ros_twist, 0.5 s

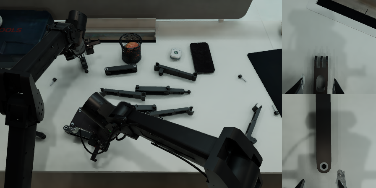R 250 145 55, 10 42 -90, 96 -26 -2, 31. L 595 275 59, 46 20 -86, 41 -91 1, 33. Camera 11 -12 724, 52 4 -85, 6 -100 -1

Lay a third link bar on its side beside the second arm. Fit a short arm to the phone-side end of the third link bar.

right_twist: {linear: {x: 0.001, y: 0.002, z: -0.002}, angular: {x: 0.01, y: 0.01, z: -0.01}}
right_gripper: {position: 0.033}
left_twist: {linear: {x: 0.000, y: 0.000, z: 0.000}, angular: {x: 0.00, y: 0.00, z: 0.00}}
left_gripper: {position: 0.034}
